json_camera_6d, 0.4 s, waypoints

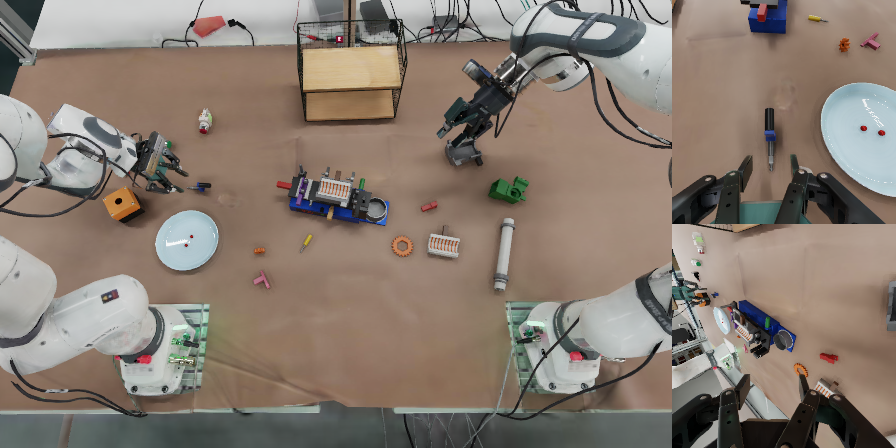R 291 -217 952, -59 60 54, 76 20 61, 60. L -468 -126 1120, 53 35 77, -13 93 -33, 46. Camera 1055, -2 -33 -94
{"right": {"position": [0.291, -0.217, 0.952], "rotation": [-0.261, -0.776, 0.575, 0.765, 0.197, 0.613], "gripper": 0.060}, "left": {"position": [-0.468, -0.126, 1.120], "rotation": [0.838, -0.075, -0.540, -0.131, 0.934, -0.332], "gripper": 0.046}}

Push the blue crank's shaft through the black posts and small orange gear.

{"right": {"position": [0.291, -0.217, 0.952], "rotation": [-0.259, -0.775, 0.576, 0.766, 0.199, 0.612], "gripper": 0.060}, "left": {"position": [-0.448, -0.115, 1.152], "rotation": [0.826, -0.108, -0.553, -0.105, 0.935, -0.340], "gripper": 0.046}}
